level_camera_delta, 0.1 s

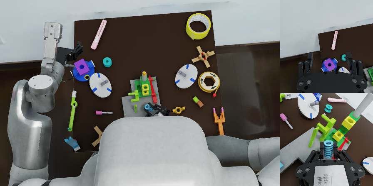R 35 1196 295, -59 36 73, 65 -33 68, 19. L -228 987 447, 6 59 81, 100 2 -9, 70. Camera 1291, 0 96 28, 100 0 0

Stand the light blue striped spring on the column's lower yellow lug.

R500496506503504517487
